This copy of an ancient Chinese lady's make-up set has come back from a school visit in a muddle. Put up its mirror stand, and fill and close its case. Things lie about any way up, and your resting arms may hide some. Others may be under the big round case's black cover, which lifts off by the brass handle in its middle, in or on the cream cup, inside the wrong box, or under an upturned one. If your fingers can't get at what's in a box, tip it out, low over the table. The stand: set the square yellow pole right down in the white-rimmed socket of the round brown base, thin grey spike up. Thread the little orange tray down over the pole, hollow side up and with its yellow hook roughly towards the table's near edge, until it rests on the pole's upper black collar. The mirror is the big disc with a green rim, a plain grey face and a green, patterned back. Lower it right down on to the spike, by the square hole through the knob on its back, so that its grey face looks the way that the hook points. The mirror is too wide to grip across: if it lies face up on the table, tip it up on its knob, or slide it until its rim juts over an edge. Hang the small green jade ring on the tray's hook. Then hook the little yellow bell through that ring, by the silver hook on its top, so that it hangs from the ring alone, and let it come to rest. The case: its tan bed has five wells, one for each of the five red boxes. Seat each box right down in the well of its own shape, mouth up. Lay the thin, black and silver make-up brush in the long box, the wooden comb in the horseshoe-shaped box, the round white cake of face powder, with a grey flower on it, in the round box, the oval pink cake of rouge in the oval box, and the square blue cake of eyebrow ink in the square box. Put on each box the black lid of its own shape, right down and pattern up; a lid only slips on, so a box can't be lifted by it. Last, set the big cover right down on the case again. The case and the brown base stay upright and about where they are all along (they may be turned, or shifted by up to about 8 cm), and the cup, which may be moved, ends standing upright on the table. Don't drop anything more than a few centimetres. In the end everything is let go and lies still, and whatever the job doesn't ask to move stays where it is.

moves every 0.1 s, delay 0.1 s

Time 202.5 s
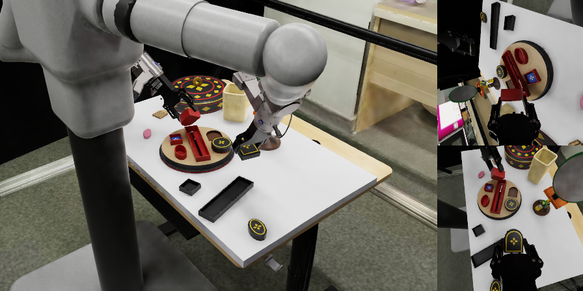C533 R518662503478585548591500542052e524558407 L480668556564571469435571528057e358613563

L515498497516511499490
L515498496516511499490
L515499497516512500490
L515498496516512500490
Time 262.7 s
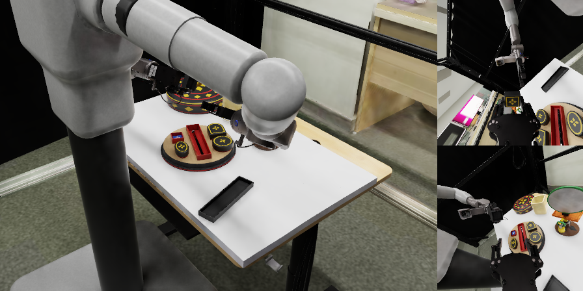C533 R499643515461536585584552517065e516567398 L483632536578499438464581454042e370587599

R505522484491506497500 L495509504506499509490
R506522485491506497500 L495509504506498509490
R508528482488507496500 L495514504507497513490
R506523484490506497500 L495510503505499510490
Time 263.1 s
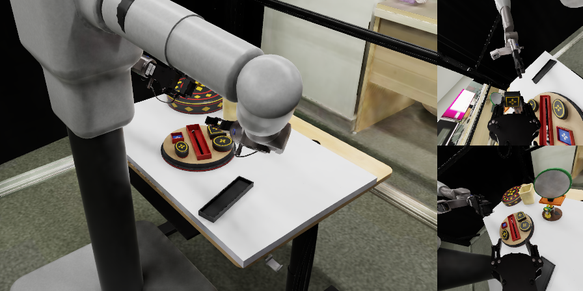C533 R503654509472551581588548500065e515565396 L481638538579519441452578461042e366581600

R505522484490506497500 L495509503505499510490
R508527481487508495500 L495515505508497513490
R504520486490506497500 L496509503506498508490
R502517488490506498500 L495509503505499509490
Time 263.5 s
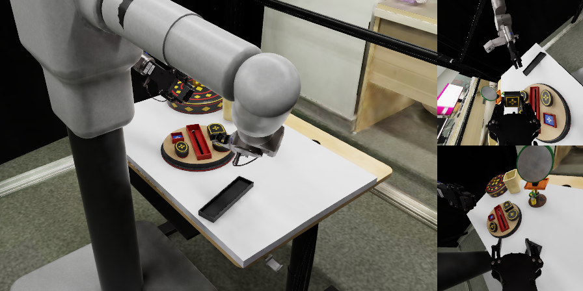C533 R506663503483564575590542485065e514564395 L479642539576534445442574466042e364577601

R506522485487508496500 L494516506507498515490
R504521485485509495500 L494516506509497516490
R502519488485509495500 L494514505509497515490
R500515491486509495500 L494514505508497515490
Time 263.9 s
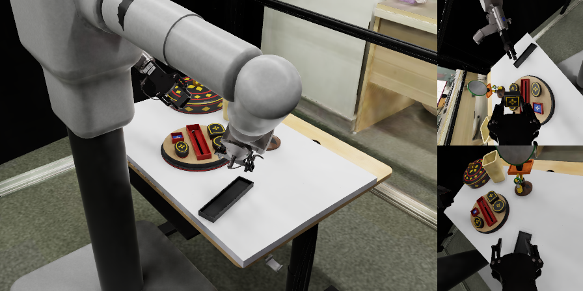C533 R511671497499580561589529464065e515566396 L476650542567557454427562471042e364576601

R500513492486509495500 L495514505509497514490e505508500
R499511493485508495500e503519509 L496514504509498514490e509512500
R499509495485508495500e504523512 L495515502508498515490
R496509496486509496500 L495515504508497515490
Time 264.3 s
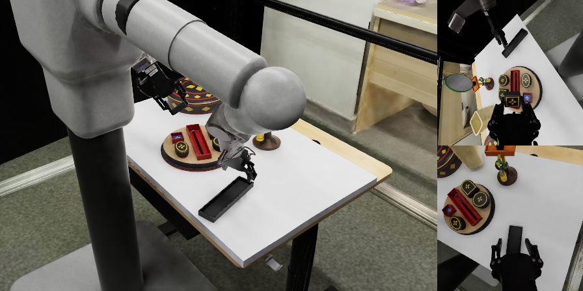C533 R513676492514591540584510447065e517572401 L473658544553577465415547475042e368579602

R497508497486509496500 L496514504508497515490
R497503501493504498500 L495515503508498515490
R497500504 L496515504508498515490
L496516505509497515490
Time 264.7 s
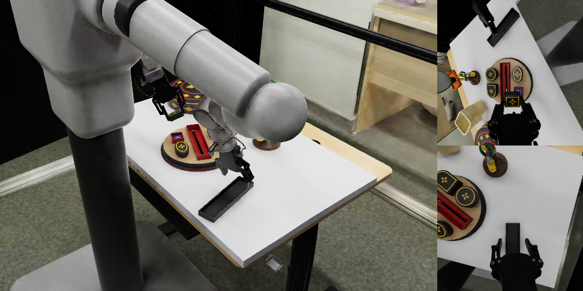C533 R512678492520594528580501440065e519578406 L469664546535591478407529476042e378584603

L497516505508498514490
L499509502504499507490
L501508503503499503490
L499512502502500503490
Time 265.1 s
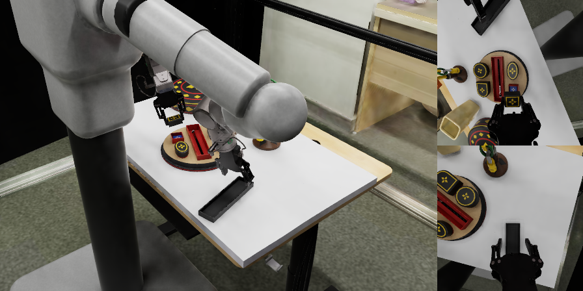C533 R512678492520594528580501440065e519578406 L469669548523596486405519476042e387587603

L499512501
L499510502501499502490
L499509501
L499508500501500502490
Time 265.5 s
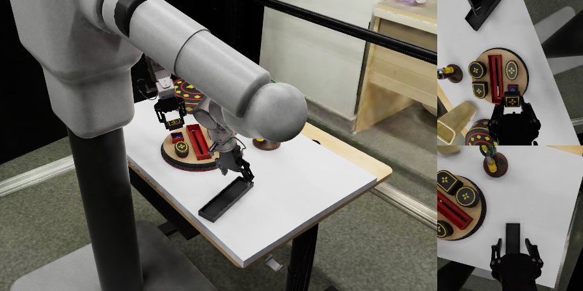C533 R512678492520594528580501440065e519578406 L469672548521597487405517475042e389589602

L498508501
L498508501501499502490e502507496
L499507501
L499504499
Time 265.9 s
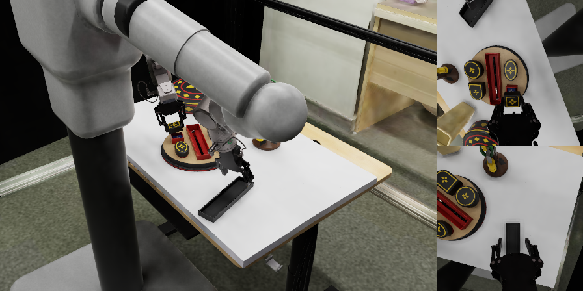C533 R512678492520594528580501440065e519578406 L468675548519597488404516475042e390590601

hold
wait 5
L500502501501501501490
L500504501
L500505501
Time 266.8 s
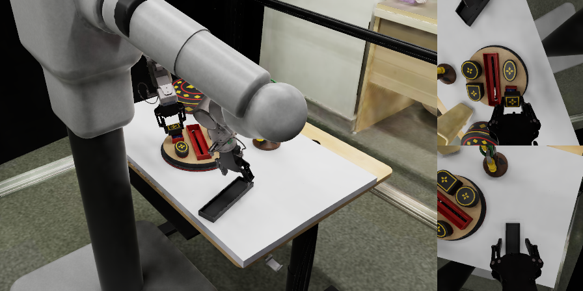C533 R512678492520594528580501440065e519578406 L468676548518598489404515476042e391591601

L500505502502500500490
L499505501
L499505500
L502503499
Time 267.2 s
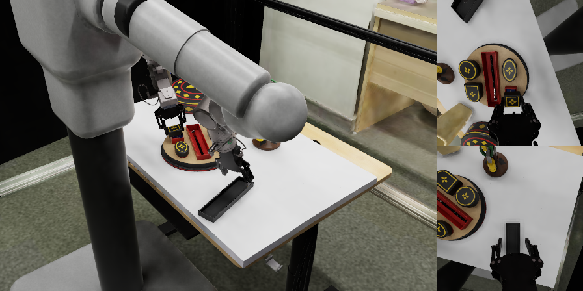C533 R512678492520594528580501440065e519578406 L468678549518598491404515476042e392592600

L504502496
L505501495
L505500496
L504500498
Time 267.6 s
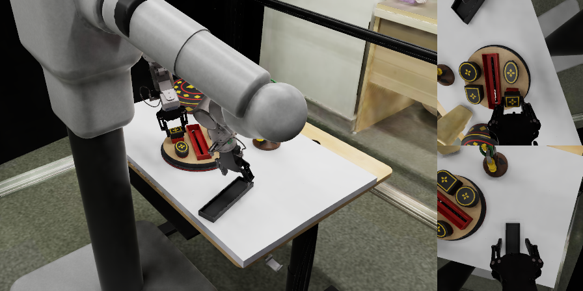C533 R512678492520594528580501440065e519578406 L470679547518598490404515476042e393593600

L502500500
hold
L501501501
L501502501503501503490
L502502500504501506490
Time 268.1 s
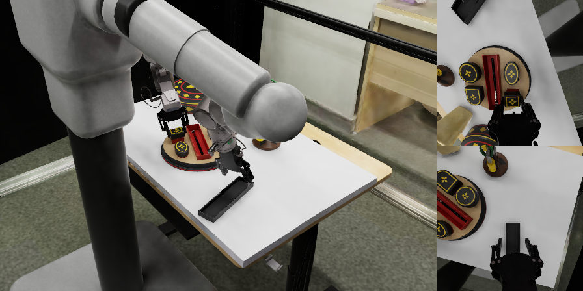C533 R512678492520594528580501440065e519578406 L469680548515599492404513476042e396593599

L503501499504501506490
L503501501505500506490
L502502500505500506490
L504501500505501506490
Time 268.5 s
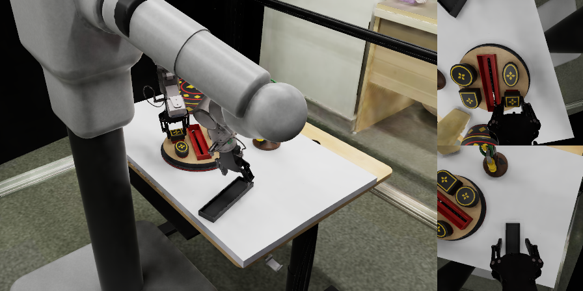C533 R512678492520594528580501440065e519578406 L470680547506600498403505477042e405593598

L502502501503501505490
L503503501502500502490
L501502501
Le507494502
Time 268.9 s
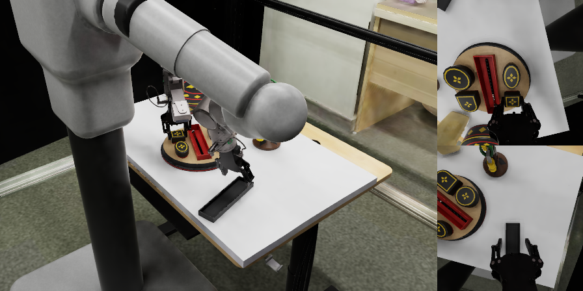C533 R512678492520594528580501440065e519578406 L470682547501600501403501477042e410593597

Le506493502
L502499501
hold
L501499500500500500514
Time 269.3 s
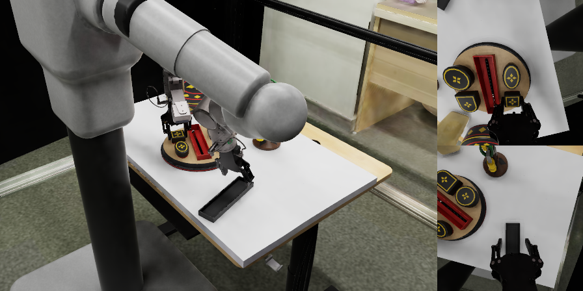C533 R512678492520594528580501440065e519578406 L470682547501600501403501477042e411591598

L501499500500500500507
L501499501500500500505
hold
hold
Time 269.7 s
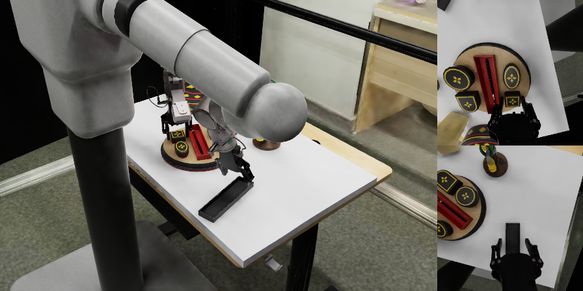C533 R512678492520594528580501440065e519578406 L470681547501600501403501477049e412591598

hold
L501491501
L500482500
L501486500
L501495500
hold
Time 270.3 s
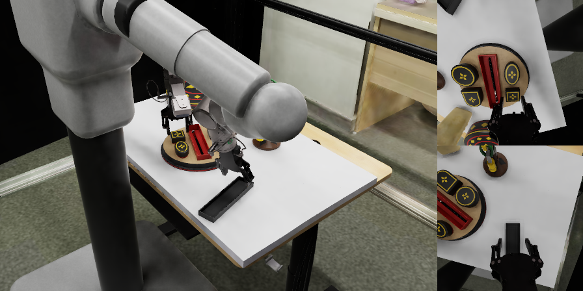C533 R512678492520594528580501440065e519578406 L470677547501600501403501477049e412589599

Le503496501
R500507500
R500514500
R498516500
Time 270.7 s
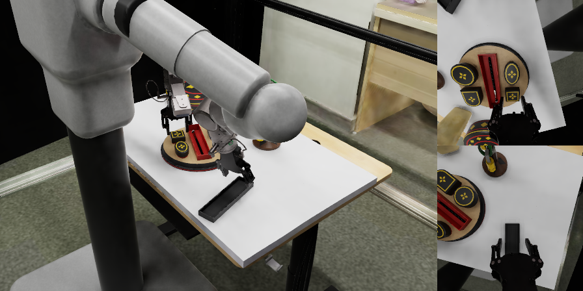C533 R513681492520594528580500440065e519579406 L470677548500600501403501477049e413588599

R498513500
R498511500
R498506500
R498505500
